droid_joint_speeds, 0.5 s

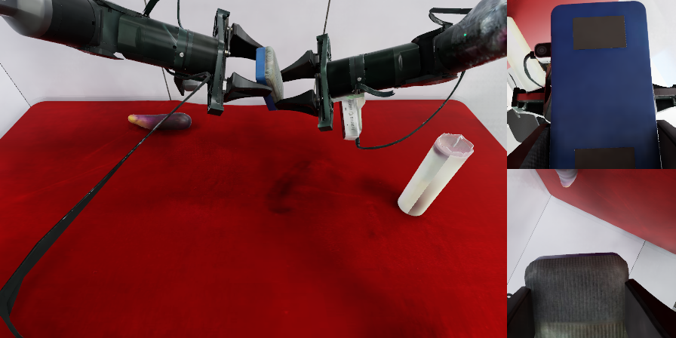R joints 5 113 -66 88 58 20, 405 -69 181, 25 89 -37, -87 5 -48, 47. L joints -20 114 -76 -87 53 -32, 382 -31 226, 15 -93 -35, 88 -4 48, 55. Camera -19 -14 441, 68 0 -74, -1 -100 0

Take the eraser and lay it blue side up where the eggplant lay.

[0.01, 0.00, -0.01, 0.00, -0.01, 0.00, 0.10, 0.00, 0.00, 0.00, 0.00, -0.01, 0.00, 0.85]
